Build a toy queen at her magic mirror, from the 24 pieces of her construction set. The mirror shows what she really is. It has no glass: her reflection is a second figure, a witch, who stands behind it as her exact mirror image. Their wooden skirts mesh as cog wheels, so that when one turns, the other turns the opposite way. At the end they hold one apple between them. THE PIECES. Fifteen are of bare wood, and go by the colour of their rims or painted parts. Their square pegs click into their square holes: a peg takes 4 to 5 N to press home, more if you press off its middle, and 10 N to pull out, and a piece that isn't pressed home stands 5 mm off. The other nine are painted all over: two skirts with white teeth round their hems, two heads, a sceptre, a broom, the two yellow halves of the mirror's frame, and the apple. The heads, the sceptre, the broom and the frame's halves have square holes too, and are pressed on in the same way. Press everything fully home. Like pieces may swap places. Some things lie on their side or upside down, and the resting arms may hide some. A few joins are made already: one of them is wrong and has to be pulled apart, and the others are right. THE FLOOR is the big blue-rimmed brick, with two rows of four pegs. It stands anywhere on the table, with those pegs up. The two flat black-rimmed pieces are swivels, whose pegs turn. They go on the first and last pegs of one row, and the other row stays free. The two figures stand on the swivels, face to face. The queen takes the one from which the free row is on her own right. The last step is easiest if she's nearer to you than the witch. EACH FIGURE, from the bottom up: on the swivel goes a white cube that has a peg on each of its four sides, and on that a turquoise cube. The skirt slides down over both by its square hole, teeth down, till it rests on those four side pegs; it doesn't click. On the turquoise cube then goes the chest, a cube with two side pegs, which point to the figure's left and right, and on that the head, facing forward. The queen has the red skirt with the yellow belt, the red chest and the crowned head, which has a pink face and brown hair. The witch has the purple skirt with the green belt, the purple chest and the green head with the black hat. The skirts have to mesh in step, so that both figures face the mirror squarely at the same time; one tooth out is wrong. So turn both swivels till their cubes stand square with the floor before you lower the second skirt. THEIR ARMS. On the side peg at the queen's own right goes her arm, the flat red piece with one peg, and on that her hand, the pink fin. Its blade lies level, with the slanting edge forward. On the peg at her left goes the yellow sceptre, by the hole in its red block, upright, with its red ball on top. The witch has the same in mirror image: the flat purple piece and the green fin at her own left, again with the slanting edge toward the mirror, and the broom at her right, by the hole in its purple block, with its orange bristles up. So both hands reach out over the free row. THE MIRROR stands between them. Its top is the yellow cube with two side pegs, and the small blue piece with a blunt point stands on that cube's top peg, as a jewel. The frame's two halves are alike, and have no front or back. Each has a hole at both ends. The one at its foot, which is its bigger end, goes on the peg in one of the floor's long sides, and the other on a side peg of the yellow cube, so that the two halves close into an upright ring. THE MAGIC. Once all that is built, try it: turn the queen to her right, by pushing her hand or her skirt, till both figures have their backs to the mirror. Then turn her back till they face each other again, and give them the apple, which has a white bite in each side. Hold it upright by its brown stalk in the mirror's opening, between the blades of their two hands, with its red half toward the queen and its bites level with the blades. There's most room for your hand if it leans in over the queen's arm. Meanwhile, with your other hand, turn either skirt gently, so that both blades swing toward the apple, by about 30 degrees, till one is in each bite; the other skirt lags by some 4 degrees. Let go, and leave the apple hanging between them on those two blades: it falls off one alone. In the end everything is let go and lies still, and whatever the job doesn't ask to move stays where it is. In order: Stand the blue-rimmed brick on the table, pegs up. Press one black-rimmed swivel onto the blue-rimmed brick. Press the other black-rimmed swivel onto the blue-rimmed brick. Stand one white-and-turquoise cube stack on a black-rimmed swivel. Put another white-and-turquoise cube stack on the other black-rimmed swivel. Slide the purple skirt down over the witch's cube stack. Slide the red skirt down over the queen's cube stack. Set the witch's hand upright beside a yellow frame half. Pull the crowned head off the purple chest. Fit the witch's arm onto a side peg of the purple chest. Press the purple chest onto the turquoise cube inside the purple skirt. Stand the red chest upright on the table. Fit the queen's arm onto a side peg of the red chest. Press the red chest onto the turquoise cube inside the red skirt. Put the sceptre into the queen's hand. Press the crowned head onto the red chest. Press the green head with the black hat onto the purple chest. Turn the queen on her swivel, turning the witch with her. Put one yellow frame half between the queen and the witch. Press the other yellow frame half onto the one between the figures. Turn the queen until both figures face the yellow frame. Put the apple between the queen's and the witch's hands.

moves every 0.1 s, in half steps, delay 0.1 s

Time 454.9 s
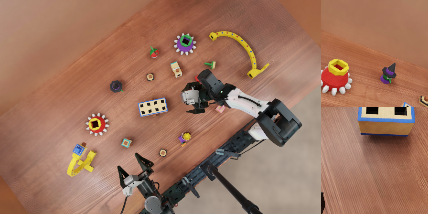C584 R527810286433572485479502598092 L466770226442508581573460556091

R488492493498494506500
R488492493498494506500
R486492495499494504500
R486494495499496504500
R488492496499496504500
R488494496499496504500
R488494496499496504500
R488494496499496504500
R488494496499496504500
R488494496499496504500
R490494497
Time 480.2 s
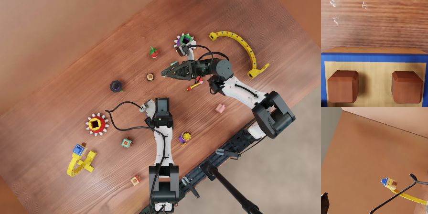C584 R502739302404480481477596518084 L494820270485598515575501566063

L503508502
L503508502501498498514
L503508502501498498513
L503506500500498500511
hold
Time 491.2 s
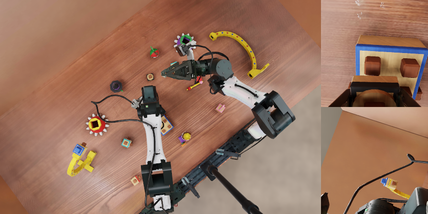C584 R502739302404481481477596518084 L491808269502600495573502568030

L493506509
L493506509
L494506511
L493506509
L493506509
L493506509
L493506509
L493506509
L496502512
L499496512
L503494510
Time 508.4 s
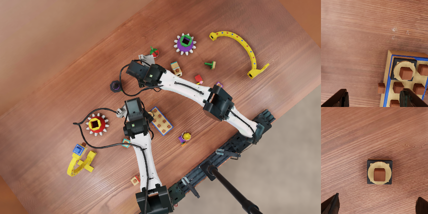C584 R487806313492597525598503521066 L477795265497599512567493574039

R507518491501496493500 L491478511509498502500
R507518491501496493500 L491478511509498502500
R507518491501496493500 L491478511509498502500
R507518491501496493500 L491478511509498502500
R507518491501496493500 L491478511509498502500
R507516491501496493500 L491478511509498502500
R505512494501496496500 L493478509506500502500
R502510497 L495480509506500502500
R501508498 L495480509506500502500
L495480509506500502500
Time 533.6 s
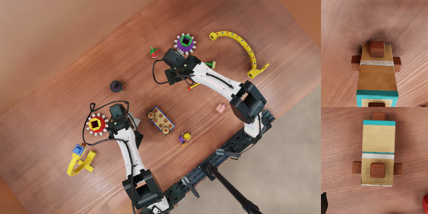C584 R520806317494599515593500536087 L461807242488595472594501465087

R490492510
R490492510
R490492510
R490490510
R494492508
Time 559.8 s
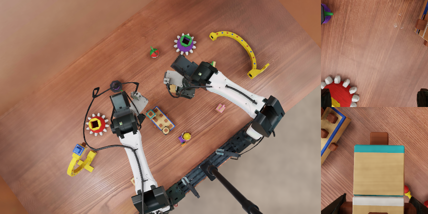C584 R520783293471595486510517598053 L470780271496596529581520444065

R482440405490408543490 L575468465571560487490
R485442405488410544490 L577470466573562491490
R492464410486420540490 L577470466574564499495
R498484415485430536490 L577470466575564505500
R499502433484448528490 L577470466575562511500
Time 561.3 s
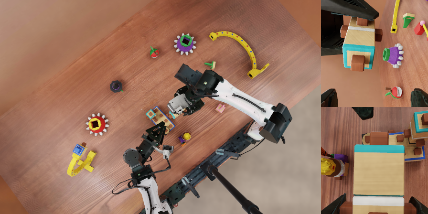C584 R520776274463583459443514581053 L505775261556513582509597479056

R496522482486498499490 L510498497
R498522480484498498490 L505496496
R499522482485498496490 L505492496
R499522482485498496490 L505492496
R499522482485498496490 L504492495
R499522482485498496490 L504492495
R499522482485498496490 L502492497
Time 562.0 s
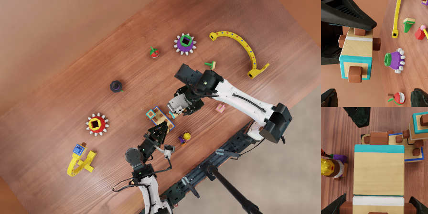C584 R519776274462583459442513581053 L505775261557512581508597479056

R499522482485498496490 L502492497
R500518487490498497490 L502492497
R498510493 L502492497
R498504496 L502492497
R498504499 L502492497
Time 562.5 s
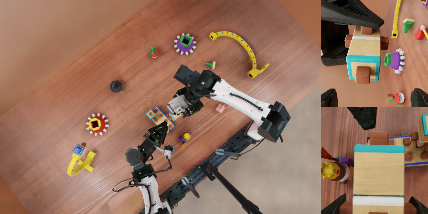C584 R519778272464581455442518579053 L505775261557512581508597479056

R498506499 L502492497
R498506499 L501496498
R498506499
R498506499
R498506499
R498506499
R501504498
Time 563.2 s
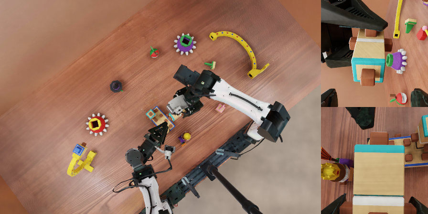C584 R519778272463581454442519579053 L506774261557512581508598480056

hold
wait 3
L507486521505498504500
L514472541508498506500
L523472558508496506500
L523476571506494505500
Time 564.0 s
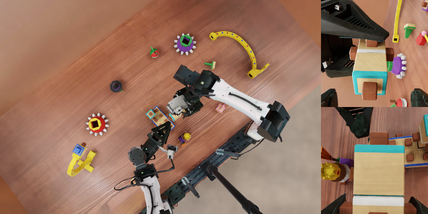C584 R519779272464581454442519579053 L510773263560511579505598482056

L518490568503492502500
L511494561502490501500
L497492546503490500500
L491488534503490500500
L489498517498492499500
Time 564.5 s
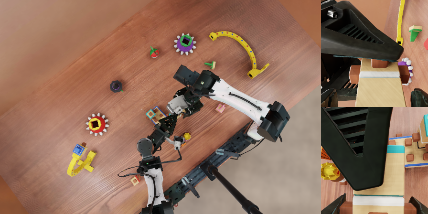C584 R519779272464581454442519579053 L515774270559512580504598482056

L494510508497494498500
L492508507497494498500
L494508508497496498500
L494510508497496498500
L494508508497496498500
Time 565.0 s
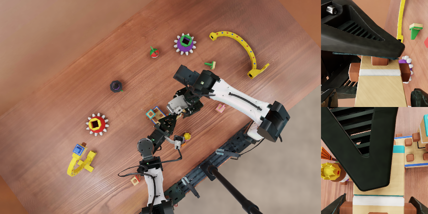C584 R519779272464581454442519579053 L515774270558512580505598482056

L495508506496496499500
L495508506496496499500
L495506506
L494504508
L494504508
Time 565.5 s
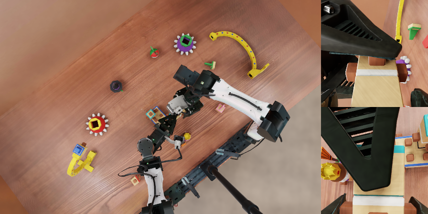C584 R519779272464581454442519579053 L515774271558513580505598480056

L494504508
L494504508
L494504508
L495504506
L496502505
L496500505
L498500503
hold
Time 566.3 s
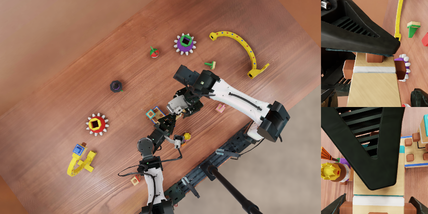C584 R519779272464581454442519579053 L514775271557514581505598480056

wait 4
L498498503
L498496503
L499496502
L499494502
L499496502501500498460
L499496502503500500460
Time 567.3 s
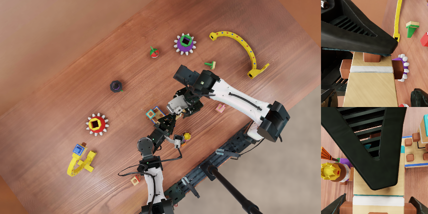C584 R519779272464581454442519579053 L514775271557514581506598479035

L499496502501500498466
L499498502500500500470
L499498502500500500471
L499498502500500500471
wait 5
R498498499500500500522 L498478506498496499490
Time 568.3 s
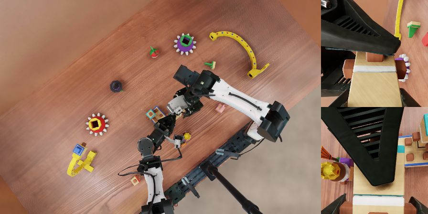C584 R519779272464581454442519579053 L514775271557513581505598480031

R498498499500500500522 L495460509495494496490
R497482510502500504518 L494464505482486491490
R494468524505502506500 L495460504474482488490
R503452535507502508500 L494468498460478486490
R510444543508502506500 L490474497451472485490
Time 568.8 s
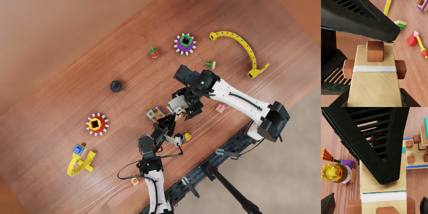C584 R519776273463580453442519579073 L514777269553532579516588454031

R526432558511508509500 L487472497450468489490
R534420570514512511500 L486474499449466491490
R548418588516524512500 L486488499445464495490
R557414600519530515500 L484500501440462499490
R561426598519534512500 L483502499438460505490
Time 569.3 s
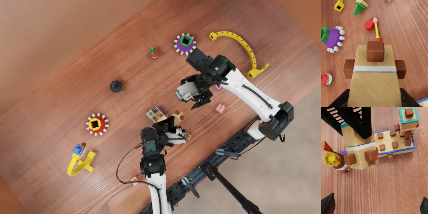C584 R528763287454580461453516587073 L513780264541566563533553422031

R559436594518534509500 L482504501437460509490
R549450574516528505500 L480500500441460517490
R540458559513524503500 L480500500442460523490
R527470534512514501500 L478502498444460530490
R515478519509506502500 L478506498445462535490
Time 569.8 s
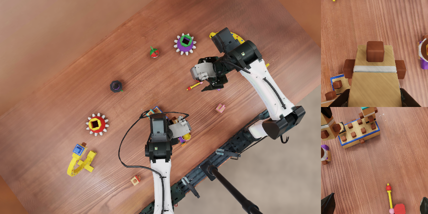C584 R537755301445579475471509595073 L511784258522594525549512414031

R511498509502502497500 L477508497447464542490
R508514506498502493500 L477510497449468546490
R508514506498502493500 L476516499459472549490
R508512506498502493500 L476522502468476548490
R508512506498502493500 L475532496478482541490
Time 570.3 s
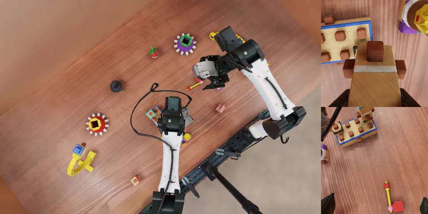C584 R537755301445579475471509595073 L509788253493599485563493422031

R508512506498502493500 L476540492483486535490
R508512506498502493500 L477536490489490524490
R508512506498502493500 L483536486492494517490
R507512508499502494500 L489526489495496509490
R507510508 L495518491497498508490
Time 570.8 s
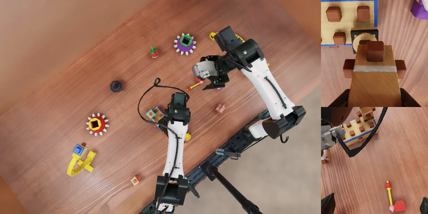C584 R537756301445580474472511595073 L506794251480595476569496427031

R506506505 L497508498499500504490
R505504504 L499506502500502503490
R503504502 L499506502
R503504502 L499506502
R503504502 L499506502
R503504502 L499506502
R503504502 L500506500
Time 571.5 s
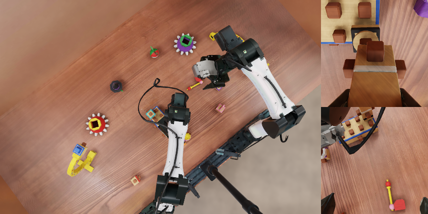C584 R538756301446580475472511595073 L505794251479595477569497428031

R503504502 L501506498
R502504501 L500506497
L501506496
L500504497
hold
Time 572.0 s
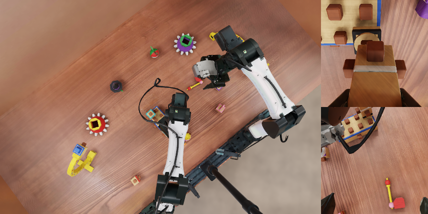C584 R538757301446581475472511595073 L505795251479595477569498428031

hold
L496500505503498502490
L493500509505498504490
L491500511506496505490
L492502507504496505490
L493504502
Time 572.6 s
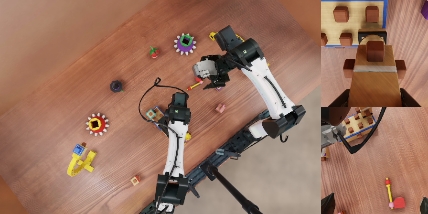C584 R538757301447581475472511595073 L505795253477595479569501427031

L496508499499496502490
L497510498496498502490
L498512496494498501490
L498512496494498501490
L498512499
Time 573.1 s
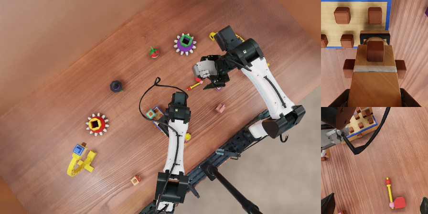C584 R538757301447581475472511595073 L504797253476594477569500428031

L498512499497498500490
L498512496494498501490
L498512496494498501490
L498516496494496501490
L500500500500500500490
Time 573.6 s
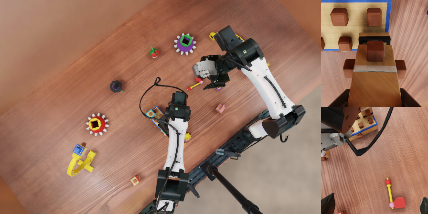C584 R538757301447581475472511595073 L504798253475594475569499428031

L500500500
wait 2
L499504494
L499510492502498497490
L500514487504496495490
L500510487501496496490
L503514487496496495490
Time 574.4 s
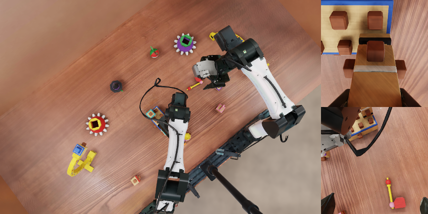C584 R538757301447581475472511595073 L504800253475594478569501427031

L504518485495496494490
L504522485495498494490
L505526484494498495490
L506528482494496495490
L509530482491496495490
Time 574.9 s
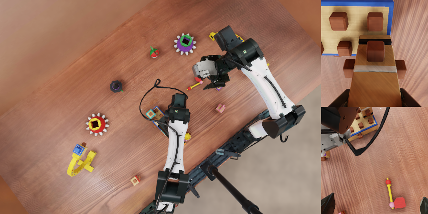C584 R538757301447581475472511595073 L504800253476595479569502427031

L509532482487496497490
L506534482485496496490
L506536482485496493490
L506540479483496492490
L507542478485496491490
L510546475485496491490
L512548471483496492490
L500500500500500500490
hold
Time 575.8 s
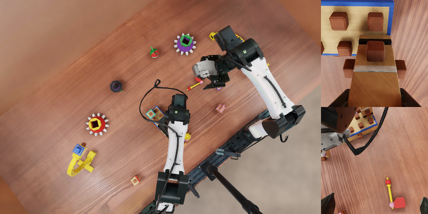C584 R538757301447581475472511595073 L504800252476595480569502428031

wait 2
R497504523502506497500 L500502500498498499514
R492508547505512494500 L500502500498498499514
R489530580505526486500 L505484514504498498511
R485542607509536482500 L509464527510498497500
R487556627507548475500 L514442531511498496500
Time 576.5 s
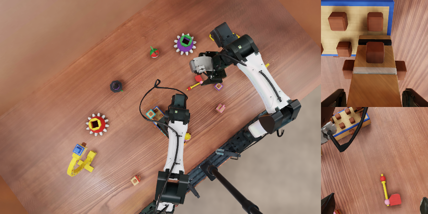C584 R536764310450584479480513597073 L504800253476595479569502428043

R489566638508556471500 L519428530511496496500
R490570647508562471500 L522408524518482496500
R493570649511564470500 L526390522529470495500
R494568648512566474513 L528386522538450494500
R495568646514566475513 L530380521545436494500
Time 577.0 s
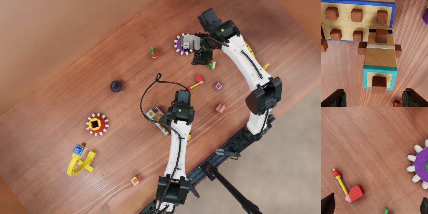C584 R532783336463593496515510598080 L507785256476596484575508435043

R496558626513560480506 L522384517547422491500
R495550608514552485500 L515392514547412488500
R494530576515538491500 L485426506539406489500
R491514554512526497500 L463456499532402492500
R492496537511516499500 L428482498526400495540
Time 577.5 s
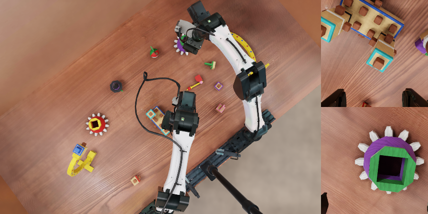C584 R531797352475597507542504591086 L508772259481598496596518481043

R492486529510510500500 L401500497524398496540
R497488520507506501500 L386514497520400498522
R500494513504504501500 L381520496518402499500
R499494512 L381528496516404502500
R497494510 L380538498513404503500
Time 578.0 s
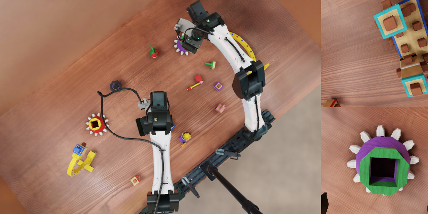C584 R531798353476597508544503590086 L486778260484599496588516544086

R497494510 L374528506516404505500
R497494510 L371520513519404505500
R497494510 L370518511519404508500
R497494510 L369512512523404510500
R497494508 L367512511523404510500
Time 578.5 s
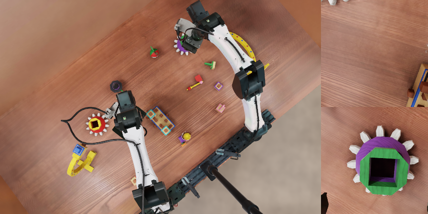C584 R531798353476597509544503590086 L461785261484599495547512588086

R497494508 L367516508521404509500
R498496509 L368518507520404510500
R498496509 L371520506520406510500
R498494509 L388520504519420512500
R497494508 L404520504516432512500
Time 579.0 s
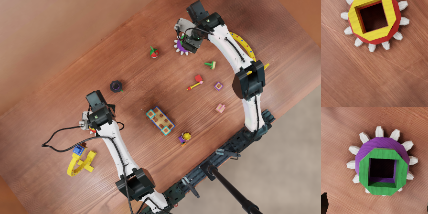C584 R531798353476597509545503589086 L437793262483598494491505599086

R497496508 L437520496509452507500
R498494509 L456522494505468506500
R498494509 L474508495504480505500
R498496509 L481500495502488504500
R497494508 L486498492500492503500
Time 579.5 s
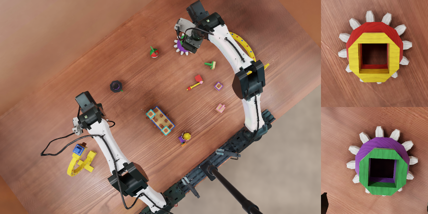C584 R531798353476597509545503589086 L430798262482598493472501596086

R497494508 L487500490500494503500
R497496508 L487500490499494502500
R498494509 L489500489499494502500
R499496507 L489498489
R498496509 L489498489
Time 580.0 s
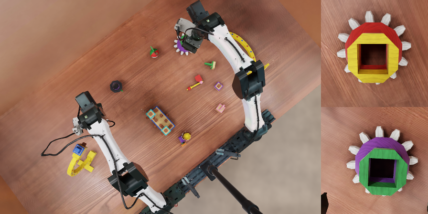C584 R531798353476597509545503589086 L430798262482598494471501596086

R497494508 L489498489
R498496506 L489498489
R499494507 L489498489
R499496507 L490498490
R498496506 L493498492
R498496506 L497498498
R499496507
R499496507
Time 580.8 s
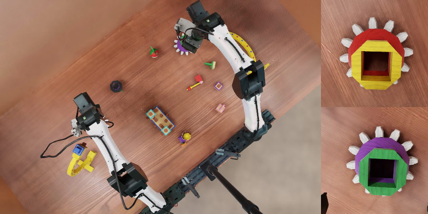C584 R531798354476597509545503589086 L429798261481598493469501595086

R498494506
R498496506
R499496507
R499496507
R498496506
R498496506
R498496506
R499496507
R499496507
R498496506
R498496506
R498496506
R499496507
R499518504501502498500 L496520499
R497542500500502497500 L494540498497502500500
R496564499 L492562491
R497578500496504495500 L494580482492502497500
R493570499495502496500 L495576481492504497500
R492556497 L498564480494504495500
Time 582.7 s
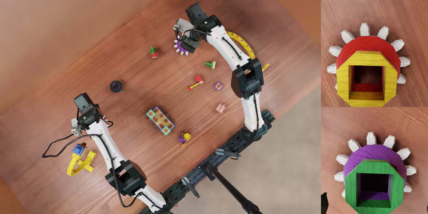C584 R530807356476596511546501589086 L426806262479598494468499595086

R492532494 L502540484494504495500
R493518492 L505526486495504496500
R492506494501500498500 L507516491495504496500
R491500498 L507514491
R494500495 L507512491
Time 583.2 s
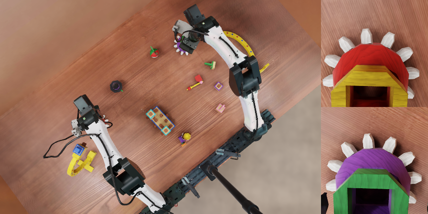C584 R529810357476596511547501588086 L425809261479598494468499595086

R495500496 L507512491
R495500496 L507512491
R495500496 L507512491
R495500496 L507512491
R495500496 L507512491
R495500496 L508510493
R495500496 L505508496
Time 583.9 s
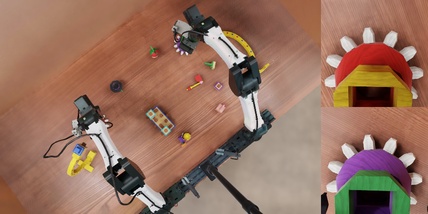C584 R529811356477597511547501588086 L425810260480598493470501595086

L501504498
L501504498
L503504500
L503504500
L501504498
L503504500
L503504500
L501504498
L503504500
L503504500
L501504498
L503504500
L503502500
L501504498
L501504498
L501504498
L503502500
R500500500502500501460 L503504500500500500460
R500500500502500501460 L503504500500500500460
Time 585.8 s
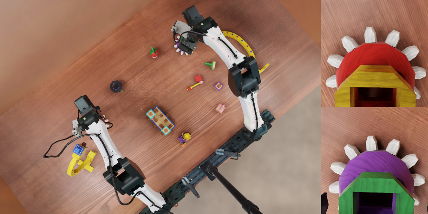C584 R529810356477597511547501588065 L426811260480598493470501595065

R500500500502500501460 L501502498500500500460
R502500501502500501460 L501502498500500500460
R502500501502500501460 L501502498500500500460
R502500501500500500460 L503502500500500500460
hold
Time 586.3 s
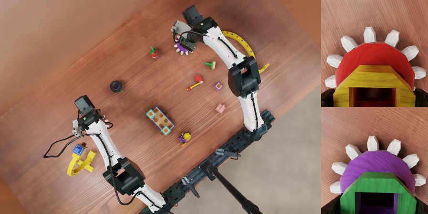C584 R529810356477597511547501588058 L426811260480598493470501595057

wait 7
R502500501502500501530
R502500501502500501530
R500500500502500501523
R501502498
hold
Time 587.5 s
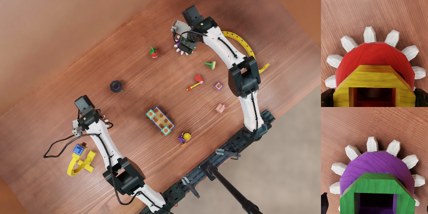C584 R528810357477597512547500588086 L426811260480598493470501595057

R502502497
R504502495
R504502495
R504502495
R504502495
R504502495
R505502494
R505500494
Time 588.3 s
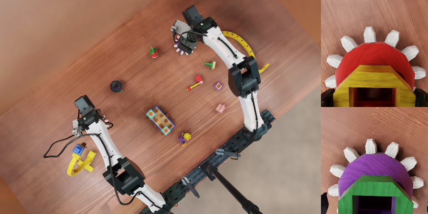C584 R528811357477596512547500588086 L426811260480598493470501595057

R502496497
R501496498
R501496498
R501496498
R501496498
R501496498
R501496498
R501494498
R502492501
R502492501
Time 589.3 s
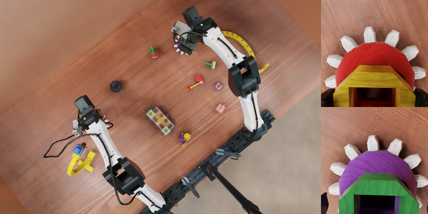C584 R529812356477597511547501588086 L426811260480598493470501595057

R500492503
R500492500
R499492502
R502492501
R500490503
R500490503
R499490502
R499490502
R502478501
R503468502505498504500
R502452507508498506500
R500438510509498507500
R497444510509498507500
R497456508508498506500
R500488503500498503500
R504514498496498499500
